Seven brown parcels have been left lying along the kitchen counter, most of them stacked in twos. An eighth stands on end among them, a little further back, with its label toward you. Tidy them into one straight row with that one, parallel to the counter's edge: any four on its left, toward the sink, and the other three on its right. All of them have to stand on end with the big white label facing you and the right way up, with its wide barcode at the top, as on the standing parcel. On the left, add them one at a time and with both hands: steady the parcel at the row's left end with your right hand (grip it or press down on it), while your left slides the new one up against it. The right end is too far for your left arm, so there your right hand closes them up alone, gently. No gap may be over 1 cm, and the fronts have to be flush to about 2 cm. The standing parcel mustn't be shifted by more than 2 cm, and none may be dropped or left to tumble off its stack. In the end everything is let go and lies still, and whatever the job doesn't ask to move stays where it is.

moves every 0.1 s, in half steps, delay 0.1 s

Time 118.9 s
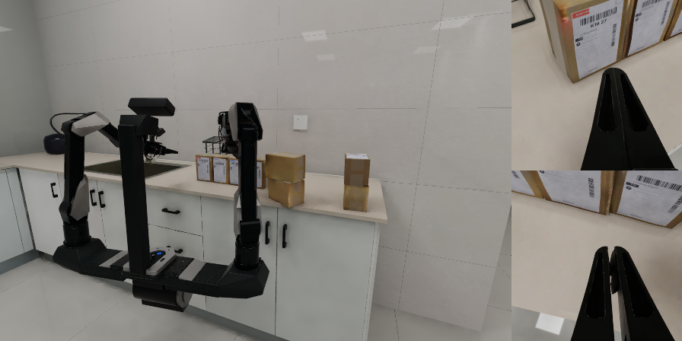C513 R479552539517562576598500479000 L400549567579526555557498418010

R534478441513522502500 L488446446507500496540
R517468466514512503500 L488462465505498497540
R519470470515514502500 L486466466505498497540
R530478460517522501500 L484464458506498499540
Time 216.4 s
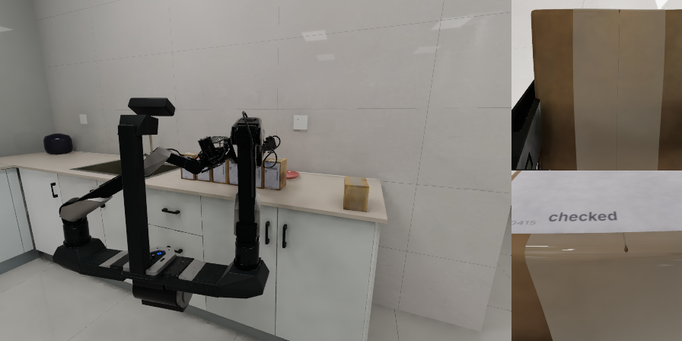C513 R491535535490492599528595510086 L486536544577470557471405489079

L500500500500500500483
L500502500500500500483
L500502500500500500483
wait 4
R500500500501500502521
R500500500501500502521
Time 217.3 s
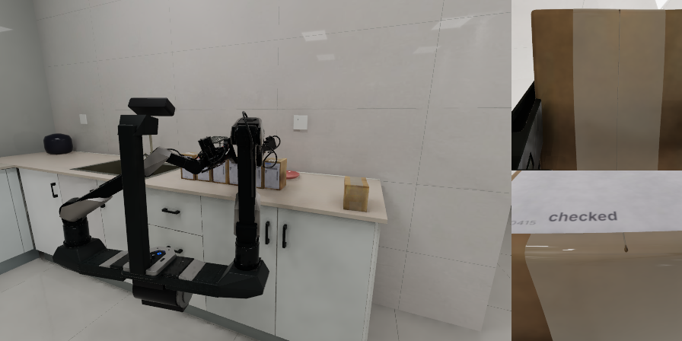C513 R491535535490492599528595511089 L486536544577470557471405489079

R500502500500500500516
R500508500
R500508500 L498494501
R500504500 L498494501
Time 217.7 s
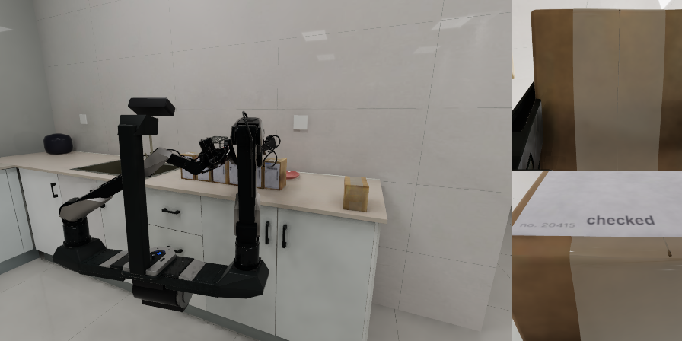C513 R491534535490491599528595512105 L487537544577471557472405490079

R500504500 L498496501
R503504475 L498496501
R507506446 L498496501
R508502425 L498496501
R509498419 L498496501
R508498429
